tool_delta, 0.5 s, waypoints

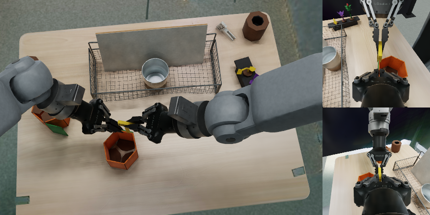R -85 919 276, -75 65 16, 21 0 98, 8. L -107 990 281, 61 78 -13, -21 0 -98, 4. Camera 1077, 0 94 33, 100 0 0

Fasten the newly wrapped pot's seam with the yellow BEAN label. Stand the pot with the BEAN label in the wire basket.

R494501504500500500492 L500500500500500500496
